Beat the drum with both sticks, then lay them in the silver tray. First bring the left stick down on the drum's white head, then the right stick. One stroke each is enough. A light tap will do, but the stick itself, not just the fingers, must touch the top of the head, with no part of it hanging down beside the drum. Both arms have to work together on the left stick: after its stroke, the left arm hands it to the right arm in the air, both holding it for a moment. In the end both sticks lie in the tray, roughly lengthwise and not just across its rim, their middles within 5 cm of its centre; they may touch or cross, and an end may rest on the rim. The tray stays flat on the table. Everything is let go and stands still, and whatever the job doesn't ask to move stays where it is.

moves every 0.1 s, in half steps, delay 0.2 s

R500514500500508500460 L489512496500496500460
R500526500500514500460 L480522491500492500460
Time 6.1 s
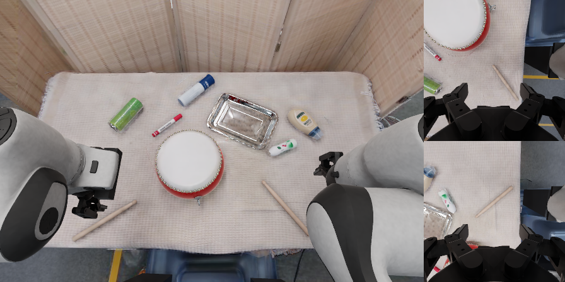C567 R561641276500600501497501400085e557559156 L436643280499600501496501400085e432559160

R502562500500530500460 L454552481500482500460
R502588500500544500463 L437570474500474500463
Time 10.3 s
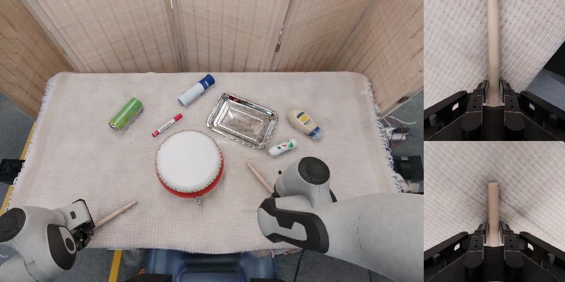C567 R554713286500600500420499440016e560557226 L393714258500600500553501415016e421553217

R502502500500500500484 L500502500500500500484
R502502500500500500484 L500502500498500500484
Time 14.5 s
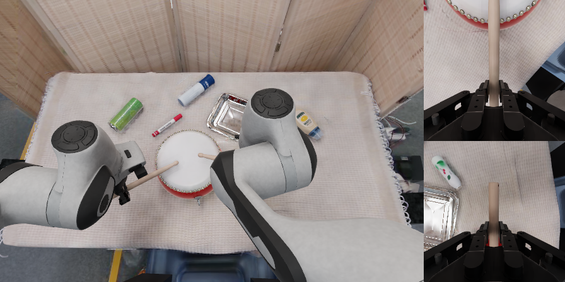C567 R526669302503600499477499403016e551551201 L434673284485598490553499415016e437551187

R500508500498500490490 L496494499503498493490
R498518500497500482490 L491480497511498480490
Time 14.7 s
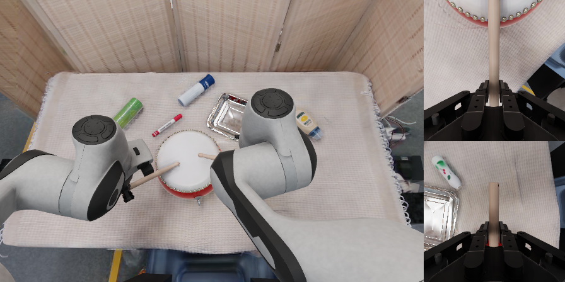C567 R526669302503600499477499403016e551551201 L435673285481598489553500415016e437550190

R494526503496498476490 L489474496516500473490
R493528507494500477490 L494478491514502477490
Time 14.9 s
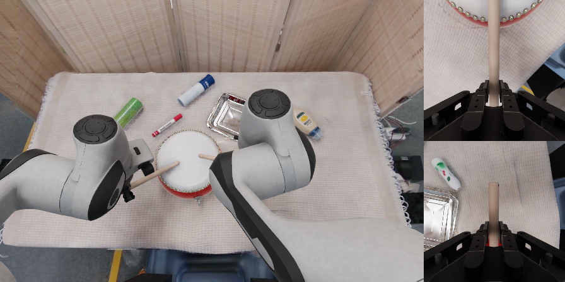C567 R526670301509600498477500403016e551551202 L434672286488599492554500416016e437551186

R497522507495500481490 L506492497508502488490
R495516507498500486490 L505500503
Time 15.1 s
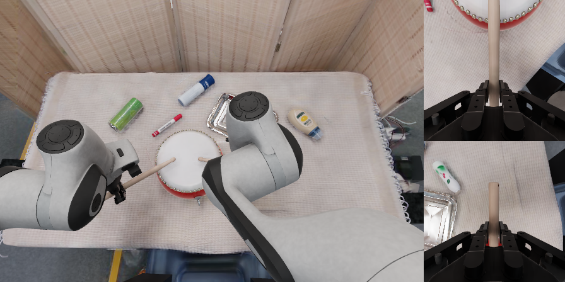C567 R525673301517598495477500403016e550552207 L433669284495600497553500415016e436552180

R503492504503500506490 L502502502
R508474501506500523490
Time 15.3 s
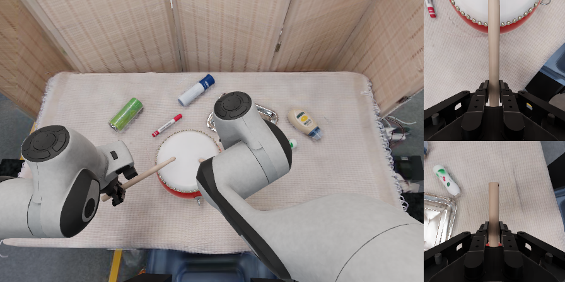C567 R525674302522597494477499403016e550552209 L433669284497600498553500415016e435552179

R512466500507500531490
R510472496506498525490
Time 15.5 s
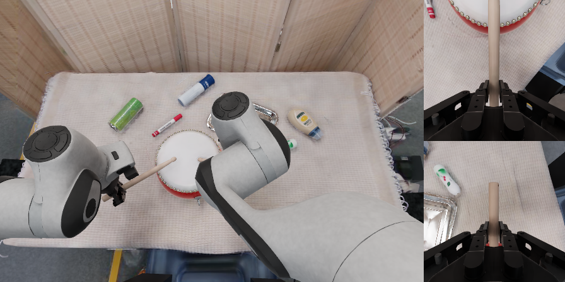C567 R525672302515599496477500403016e550551206 L433669284497600498553500415016e435552179

R496492499504498513490
hold
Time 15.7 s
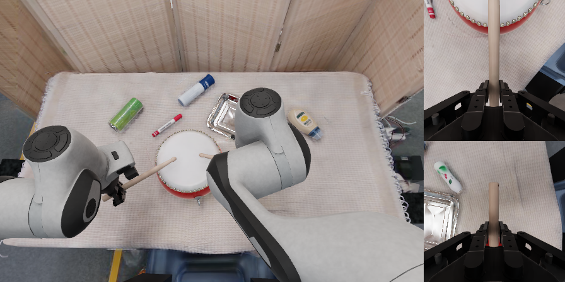C567 R527669302506600498477500403016e551551201 L433669284497600498553500415016e435552179

hold
hold
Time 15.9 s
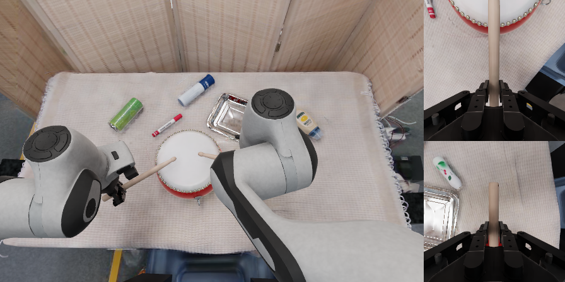C567 R526668302504600499477500403016e551551200 L433669284497600498553500415016e435552179

hold
hold
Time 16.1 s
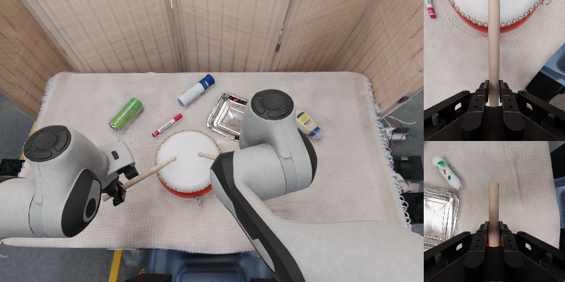C567 R526668302504600499477500403016e551551200 L433669284497600499553500415016e435552179

hold
hold
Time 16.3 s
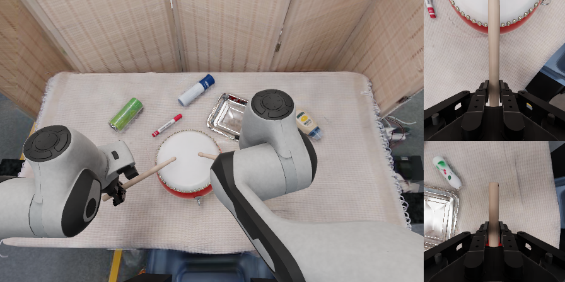C567 R526669302503600499477500403016e551551200 L433669284497600498553500415016e435552179

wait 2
R505506517
R508514537498504500490
R520530580498508500490
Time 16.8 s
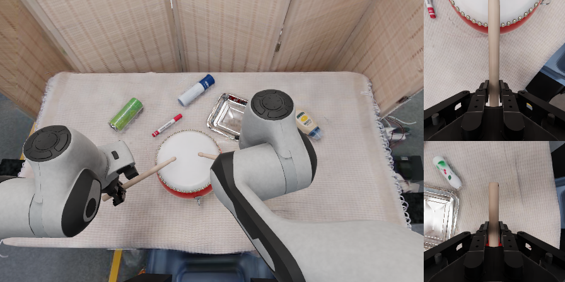C567 R526669302504600500478500403016e551551202 L433669284497600498553500415016e435552179

R529540611500508498490
R532546630500510498490
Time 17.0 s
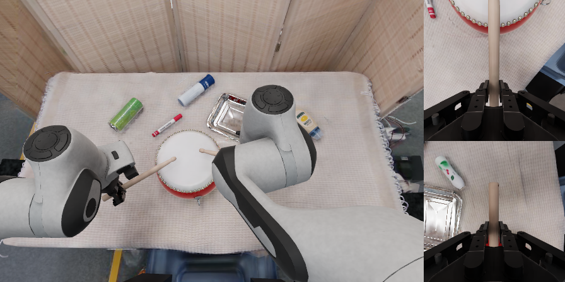C567 R528671309503600499475500403016e552552210 L433669284497600498553500415016e435552179

R530546629498510498490
R528542629498510498490
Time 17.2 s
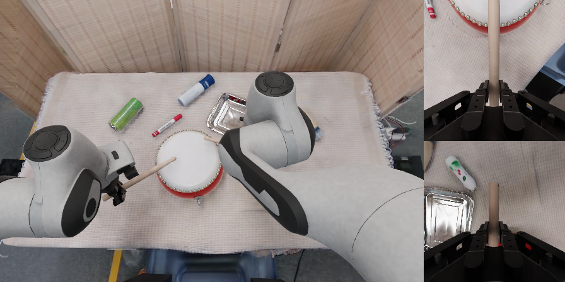C567 R532677322504600499471500404016e554556222 L433669284497600498553500415016e435552179

R532542628500510498490
R529558621500510498490
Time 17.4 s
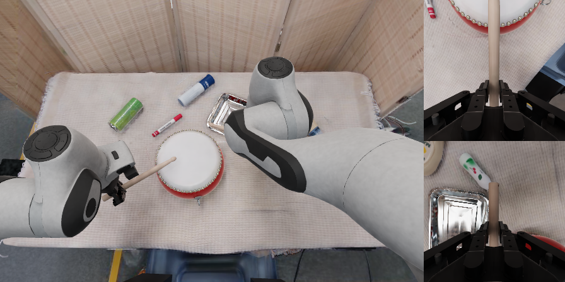C567 R535682336504600498467500405016e556562235 L433669284497600498553500415016e435552179

R525574611498510498490
R517586586498510498490
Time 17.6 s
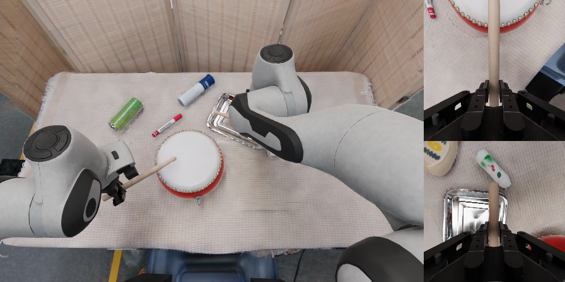C567 R538688349505600499464500407016e557570246 L433669284497600498553500415016e435552179

R513588567500510500490
R506562534500506500490
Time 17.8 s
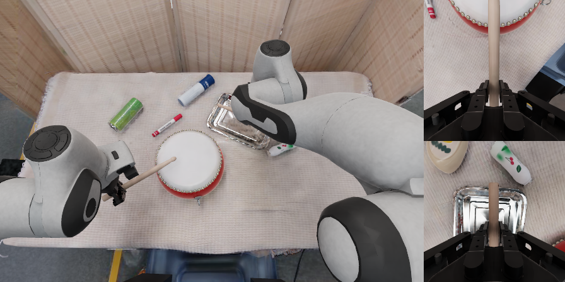C567 R541698358505600497460500408016e558579255 L433669284497600498553500415016e435552179

R503538520
R501508508
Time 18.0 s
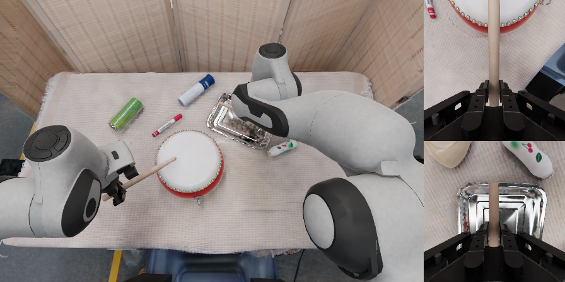C567 R541706362505600497458500409016e557586260 L433669284497600498553500415016e435552179

R501498504
hold
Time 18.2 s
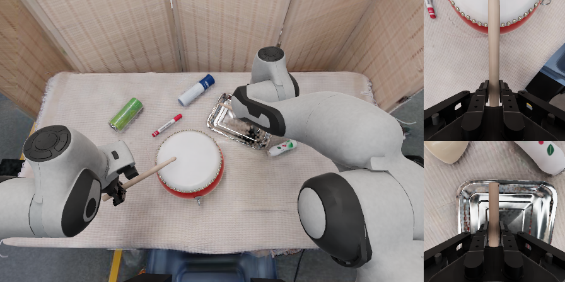C567 R542708363505600497458500409016e557588262 L433669284497600498553500415016e435552179

hold
R494508501500502500490 L511498514500504498490
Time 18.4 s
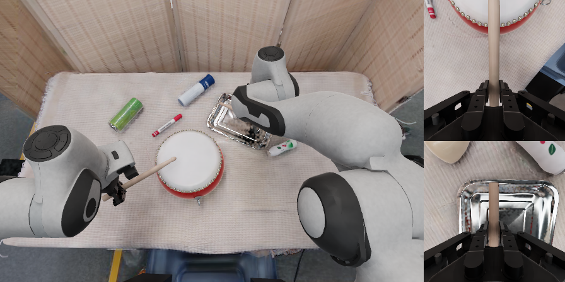C567 R542708363505600497458500409016e557588262 L433669284497600498553500415016e435552179

R490520502 L519498529500508498490
R492518501500502500515 L542496568501516496490
R498508502500502500515 L558496594501524496490
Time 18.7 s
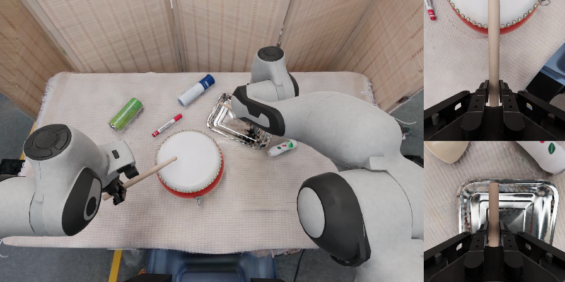C567 R541709363505600497457499410016e557589262 L435668287498600498550500414016e435551182

R502480502500500500515 L570496612501528494490
R500464500500500500507 L568494614501528494490
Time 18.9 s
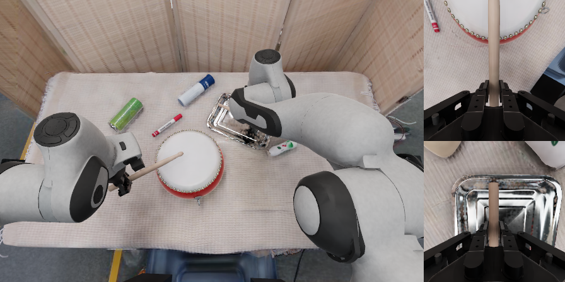C567 R540711363505600497457500410024e557589263 L441668296499600500542500409016e435550191

R495430497500498502516 L566492615501528494490
R491406493501496506516 L568492614501530494490
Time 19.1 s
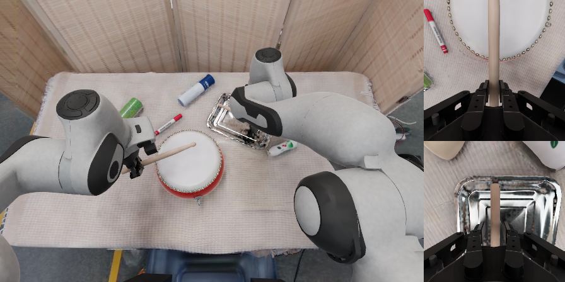C567 R541707364506600497457500410031e556588262 L448668308502600500532499405016e435550203

R480378487502488512512 L572492614501530494490
R475368482503484516500 L570492614501528494490
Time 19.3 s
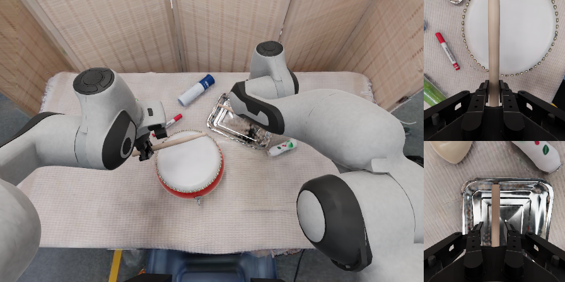C567 R540698364504600498458500409044e557583259 L455667320504600500521499402016e436552214

R468368479501482516500 L559492599499524496490
R466370479501482516500 L552492589499522496490
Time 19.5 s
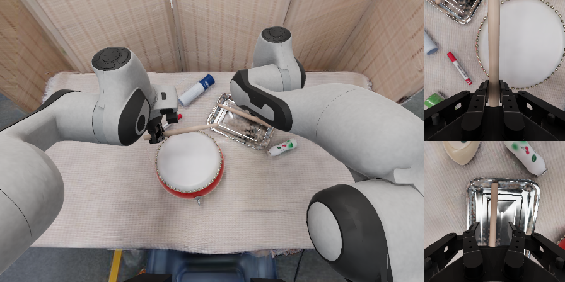C567 R537684363499600500464500407047e558577253 L463666332506600501510500401016e437555224

R447380475503480520500 L532494557502516498490
R433386467504478522500 L518494535500510498490
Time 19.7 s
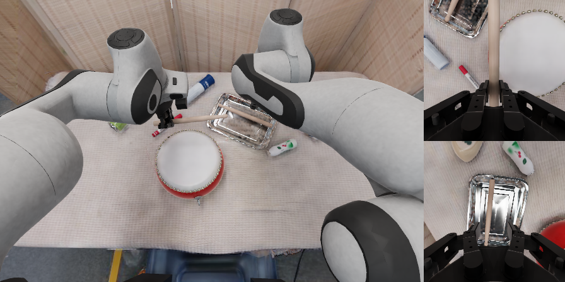C567 R533670361494600500470498405047e558571248 L469666341508600500502500400016e439558232

R406422451504474524500 L506498511
R389452444504472524500 L503498506
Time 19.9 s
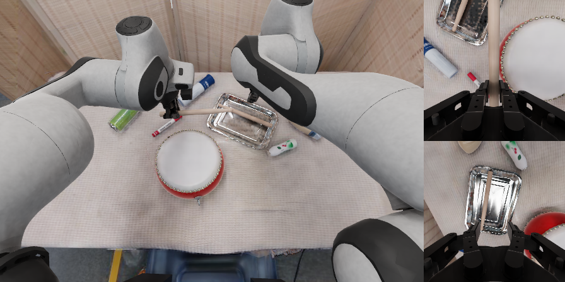C567 R526657358487599501478498402047e558567243 L471666345509600500498500400016e439560236

R389500446504478522500
R403522454505484517500
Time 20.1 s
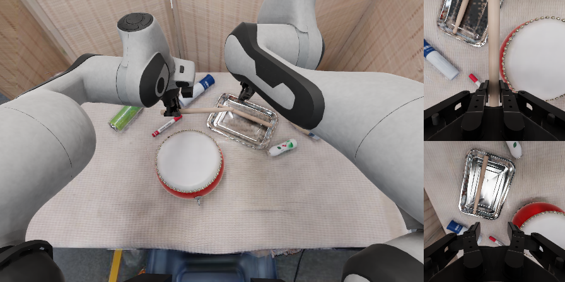C567 R515651352478598501489498401047e557564238 L471666346509600499497499400016e439561237

R438526470504490511500
R462518480503494508500
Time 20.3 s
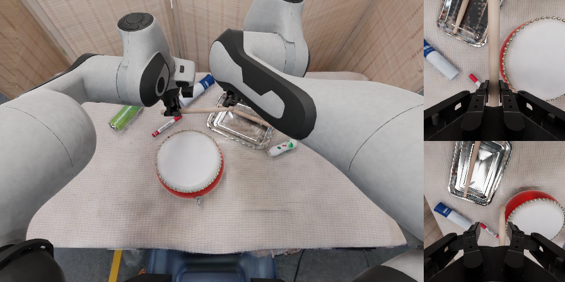C567 R504653347472596500495499400047e555562236 L471666346509600499497499400016e439561237

R488502492
R497500496
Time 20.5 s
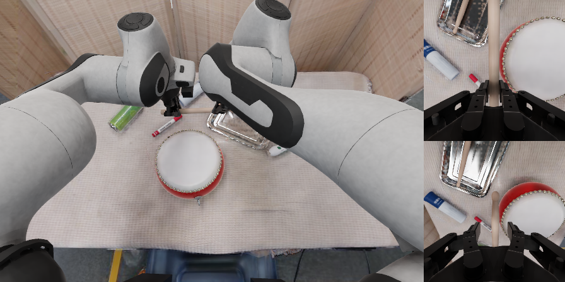C567 R500655345470595501498500400047e555562236 L471665346509600499497499400016e439561237

hold
hold
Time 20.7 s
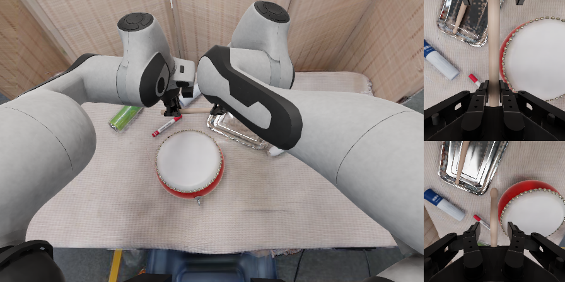C567 R499655345469595501498500400047e555562235 L471665345509600499497499400016e439561237

hold
hold
hold
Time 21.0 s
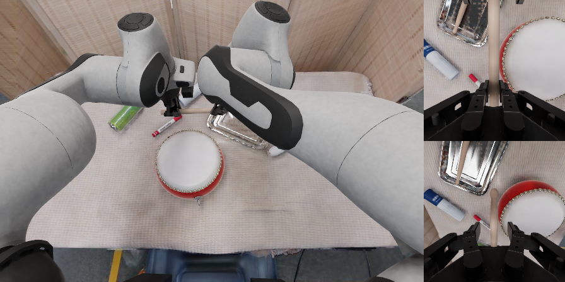C567 R499655345469595501498500400047e555562235 L471665345509600499497499400016e439561237

hold
hold
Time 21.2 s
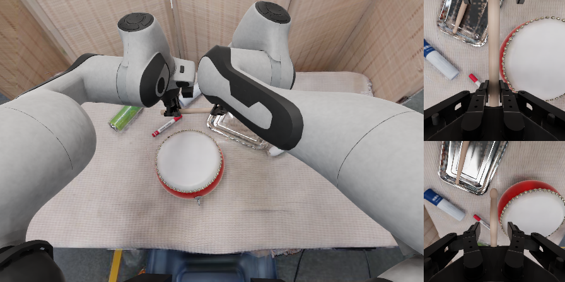C567 R499655345469595501498500400047e555562235 L471665345509600499497499400016e439561237

R496510501500500500486
R492522501500500498486
R488534502500502498490
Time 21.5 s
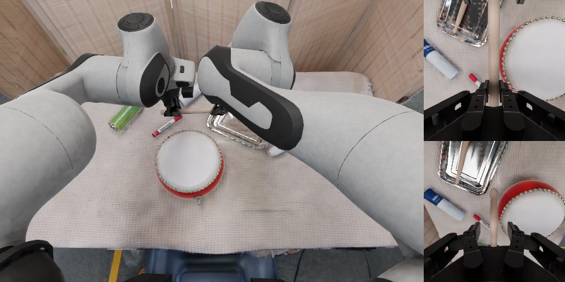C567 R499656345469595501498500400043e555562235 L471665345509600499497499400016e439561237

R489538504
R492530503
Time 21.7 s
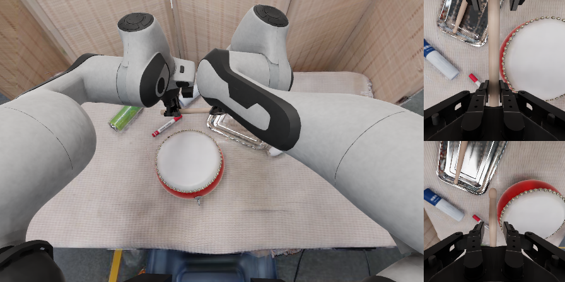C567 R498659344469595501498500400032e555563236 L471665345509600499497499400016e439561237

R494524503
R496512503500500500468
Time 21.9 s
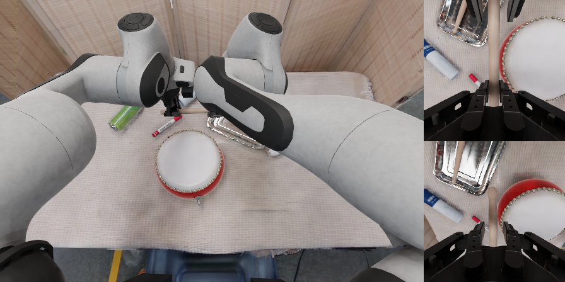C567 R497662345469595501497500400033e554563238 L471665345509600499497499400016e439561237

R498506502500500500468
R502500502500500498472
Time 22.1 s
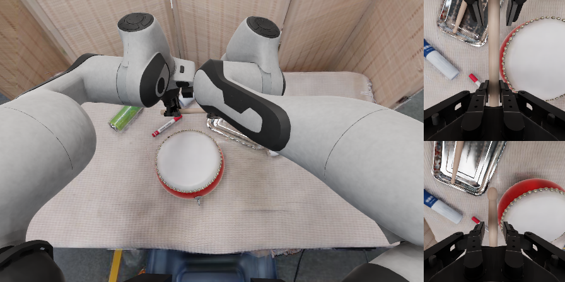C567 R496664345469595501497500400029e554564238 L471665345509600499497499400016e439561237

R500500502500500498481
R500502500500500498484
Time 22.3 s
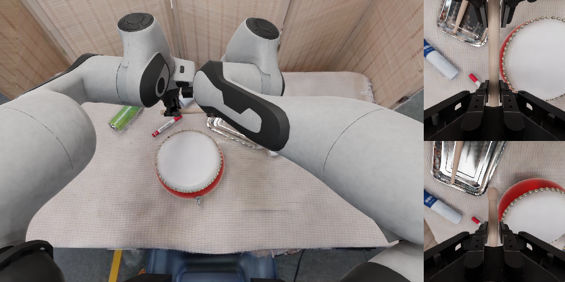C567 R497664345469595501497500400017e554564238 L471665345509600499497499400016e439561237

R500502500500500500484
R500502500500500500484
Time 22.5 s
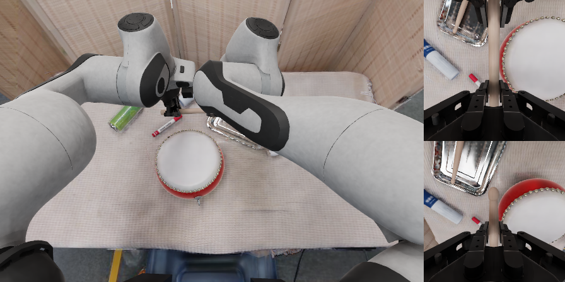C567 R497664345470595501497500400016e554564238 L471665345509600499497499400016e439561237

hold
hold
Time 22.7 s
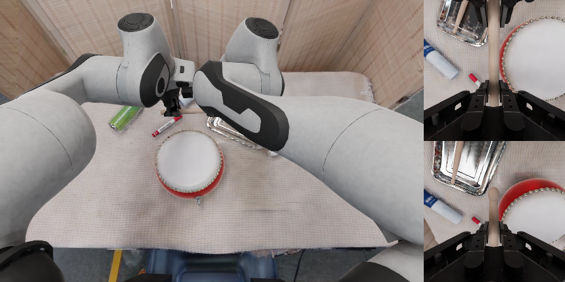C567 R497664345470595501497500400016e554564238 L471666345509600499497499400016e439561237

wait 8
L500498500500500500526
L500498500500500500526
L496478499500500500526
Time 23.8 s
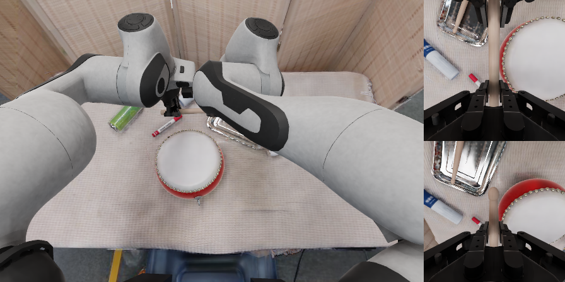C567 R497664345470595501497500400016e554564238 L471666345509600499497499400016e439561237

R500496502 L491462493500500500517
R515506506500504500490 L454444481500500500509
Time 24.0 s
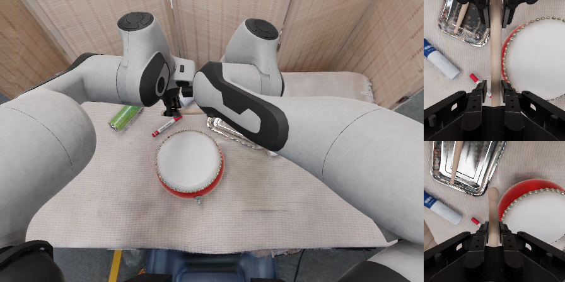C567 R497665345470595501497500400016e554564239 L471664346509600500498500400034e439560236

R534518506500508502490 L420440469
R571546514501516504490 L396454459
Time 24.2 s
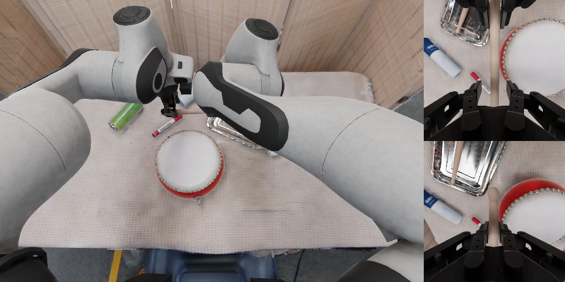C567 R497665345470595501496500400016e554564239 L468658345508600500498501400042e438558233

R596566518501520508490 L400464458
R611580522501522508490 L436482468
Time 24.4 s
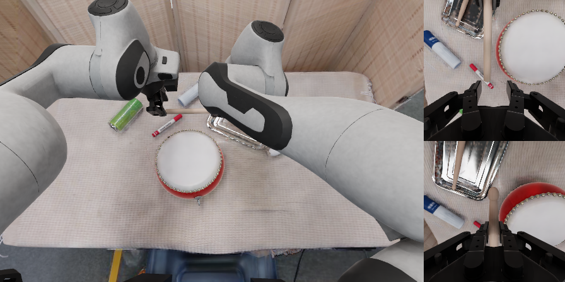C567 R504668346469595503491500400016e556564239 L456652341508600500498500400042e436556227

R609578522503524508490 L460490480
R595586520503526508490 L488500490
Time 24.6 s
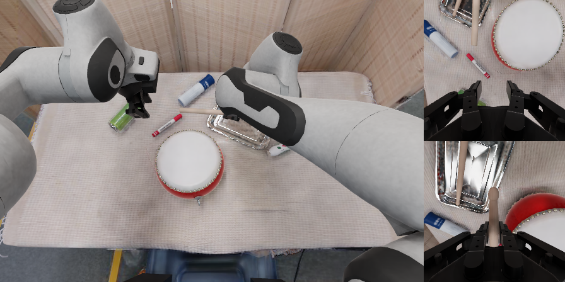C567 R516677349467594506482500402016e559566241 L448649338509600500498500400042e435554223

R586598518503528508490 L499502494
R557606513501524508490 L501502496
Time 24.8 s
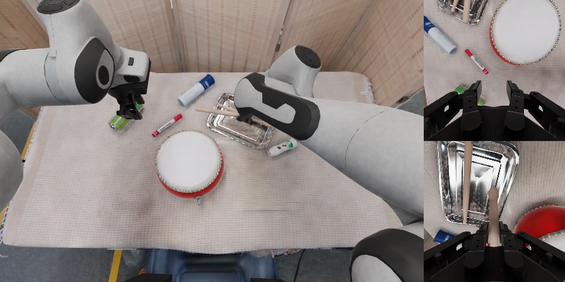C567 R527685351466593510473500404016e563568244 L446649337509600500498500400042e434554222

R532604511503522508490
R505570505503514506490
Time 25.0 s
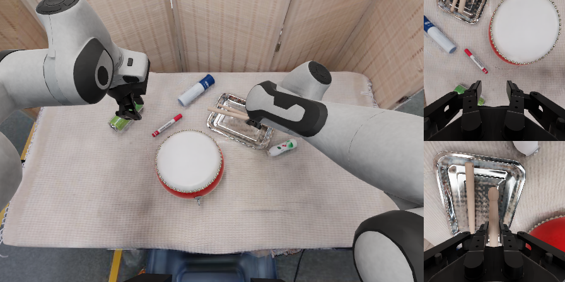C567 R535698352465593514463500407016e566573249 L446649337509600500498500400042e434554222

R501544504503508504490
R498510502
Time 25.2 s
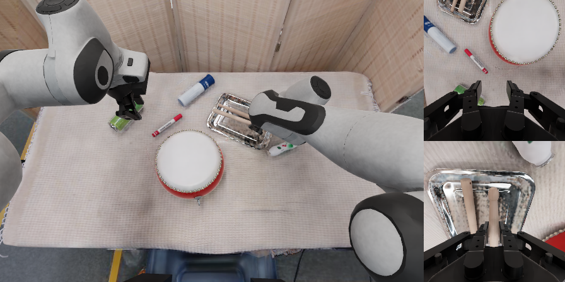C567 R536707352464592517458500409016e568577252 L446649337509600500498500400042e434554222

R499498504
hold
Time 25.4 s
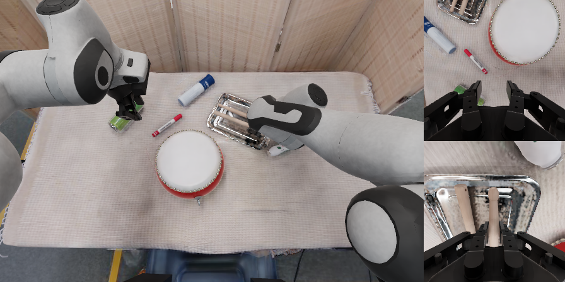C567 R536708352464592517457500410016e568578254 L446649337509600500498500400042e434554222

hold
hold
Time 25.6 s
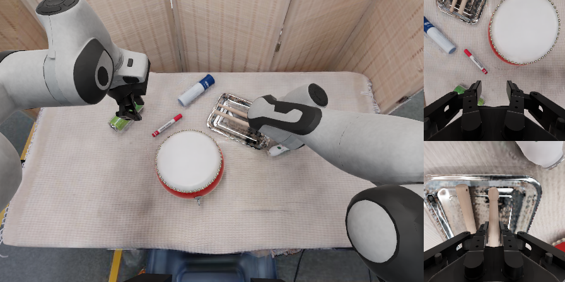C567 R536708353463591517457500410016e568578254 L446649337509600500498500400042e434554221

hold
hold
